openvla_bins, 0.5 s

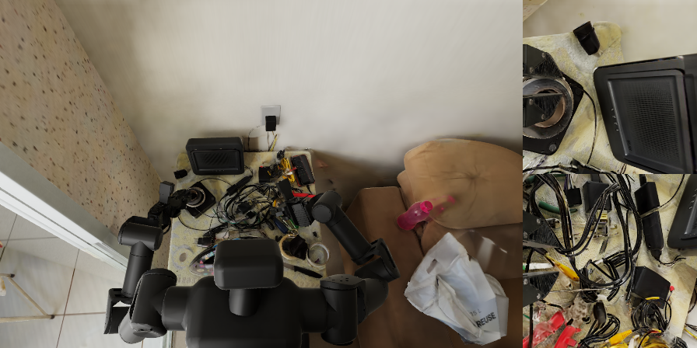R 70 140 1351, -33 4 94, 86 -40 32, 30. L -316 82 1342, 25 -35 90, 95 27 -16, 19. Camera 1302, 0 -48 -87

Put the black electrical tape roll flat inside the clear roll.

128 128 128 128 128 128 72 129 121 132 128 128 128 0
